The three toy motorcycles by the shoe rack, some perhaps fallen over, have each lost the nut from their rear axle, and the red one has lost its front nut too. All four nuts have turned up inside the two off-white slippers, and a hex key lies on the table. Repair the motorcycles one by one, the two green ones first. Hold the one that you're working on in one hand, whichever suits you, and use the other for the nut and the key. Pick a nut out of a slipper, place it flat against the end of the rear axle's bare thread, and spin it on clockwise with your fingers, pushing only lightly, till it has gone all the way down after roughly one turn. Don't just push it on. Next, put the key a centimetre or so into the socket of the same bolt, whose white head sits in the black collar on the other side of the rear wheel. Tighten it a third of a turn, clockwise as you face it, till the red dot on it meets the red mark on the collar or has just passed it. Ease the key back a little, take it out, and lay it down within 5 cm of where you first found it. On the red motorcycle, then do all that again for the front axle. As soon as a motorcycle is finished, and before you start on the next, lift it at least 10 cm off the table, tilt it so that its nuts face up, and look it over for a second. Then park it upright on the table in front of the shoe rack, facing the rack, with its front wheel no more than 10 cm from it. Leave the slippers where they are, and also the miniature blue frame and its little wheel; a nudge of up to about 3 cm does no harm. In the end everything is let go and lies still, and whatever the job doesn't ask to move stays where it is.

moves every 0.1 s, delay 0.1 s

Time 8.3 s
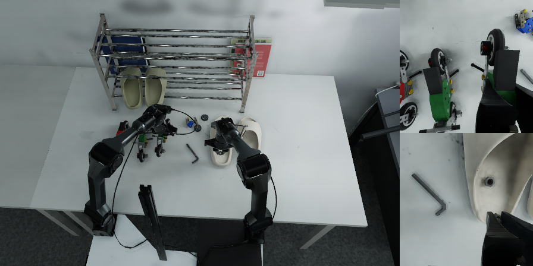C559 R519823416499600501600501494016 L455816437505597524598500480023

R494476507509479499490 L506455510508509481490
R494478508510477498490 L508456512510509479490
R493479508510476497490 L509458514512509479490
R493479509511476496490 L509460513513509479490
R492479509511476496490 L507462512513508479490
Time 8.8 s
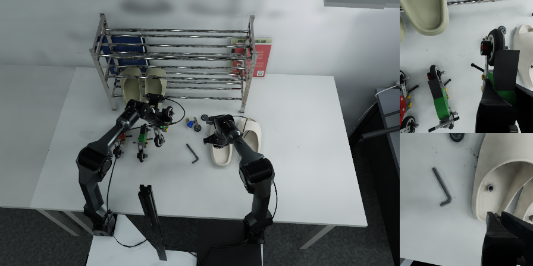C559 R517813419498599512598500521016 L457798440533589532592477468023

R492478510512476496490 L507461512514507479490
R491478511512476496490 L505460513514507479490
R490477513513476496490 L504460513514506479490
R488476513514476496490 L503462512514506479490
R488475513514477496490 L502464511513506479490
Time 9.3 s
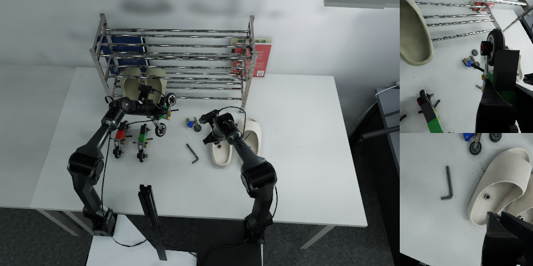C559 R515804421496597525586491551015 L459782444561568541578459452023

R487474514515477495490 L502467510513507479490
R487474514515477495490 L502469509512508479490
R486473515515477494490 L502475505510507482490
R485471515515478494490 L502481504507506484490
R483470515515478494490 L502493502503504490490
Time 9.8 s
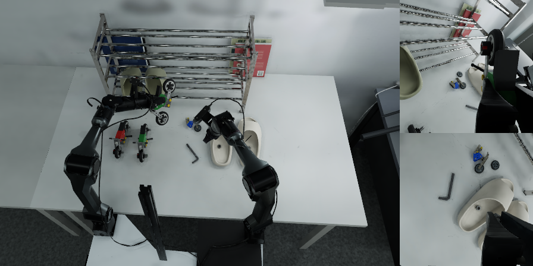C559 R511795426491592538565476572015 L459768448580541545560452437023

R483469515515478494490 L502501501500502495490
R481469515515478494490 L502507501498501498490
R480468516516478494490 L501508501497501498490
R478468516516478494490 L501508501497501498490
R477469516516478494490 L501508501497500498490
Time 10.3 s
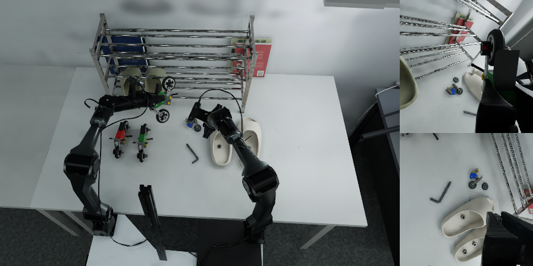C559 R506783431485585551539458582015 L459765448583534544556451433023

R476471516515478494490 L501507501
R474473515514478494490 L501504501
R472477515513479494490
R471479514513479495490
R471480514513479495490
